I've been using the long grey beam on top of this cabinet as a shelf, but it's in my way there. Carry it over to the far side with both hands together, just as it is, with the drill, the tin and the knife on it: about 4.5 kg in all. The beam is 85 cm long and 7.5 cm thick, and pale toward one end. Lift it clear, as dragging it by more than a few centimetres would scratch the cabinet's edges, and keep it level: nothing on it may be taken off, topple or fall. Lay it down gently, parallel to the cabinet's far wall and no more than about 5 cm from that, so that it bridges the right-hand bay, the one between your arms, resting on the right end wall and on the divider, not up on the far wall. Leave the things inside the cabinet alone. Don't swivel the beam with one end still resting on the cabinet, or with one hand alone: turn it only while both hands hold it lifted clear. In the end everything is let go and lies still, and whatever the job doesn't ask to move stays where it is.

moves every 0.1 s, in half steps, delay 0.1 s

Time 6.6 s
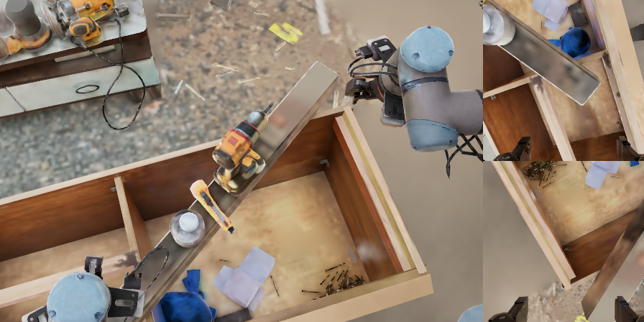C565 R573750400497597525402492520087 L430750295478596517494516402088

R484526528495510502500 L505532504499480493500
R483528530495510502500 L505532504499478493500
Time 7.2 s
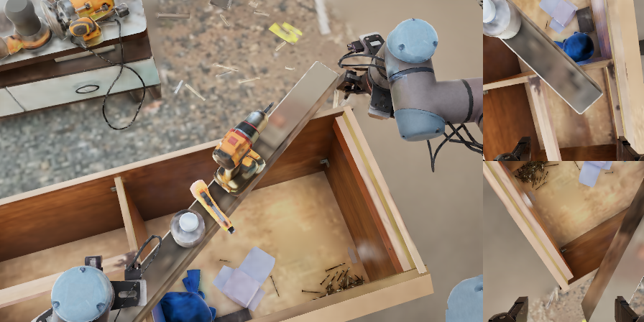C565 R570755405498598522404492526087 L431756296481597514509516402088

R483528530496512500500 L505532504500478494500
R483528530495512502500 L505534504499478493500
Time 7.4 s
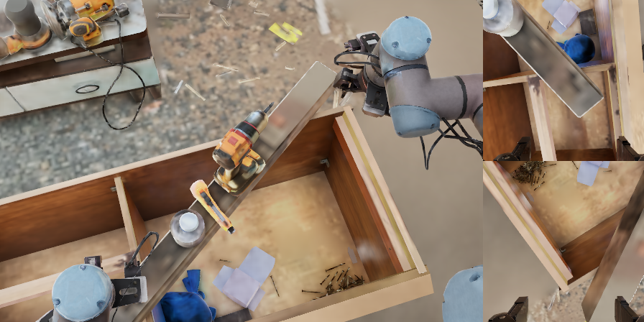C565 R569757407499598521405492529087 L431758296481597513513516402088

R482530532495512502500 L505536504499478493500
R481532531493512501500 L505536504499476491500
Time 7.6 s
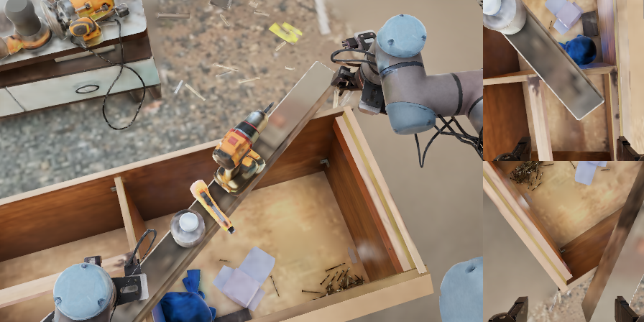C565 R568758408499598520405492531087 L432760297482598512518515403088

R482528527496510500500 L505532504499480493500
R482528527496510500500 L505532504499478493500
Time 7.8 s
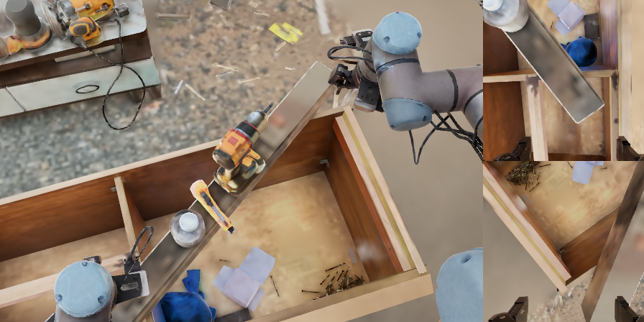C565 R567760410499598519406493534087 L432762297483598511523515404088

R481530529496510500500 L505534504499478493500
R481530531495512502500 L505534504499478491500
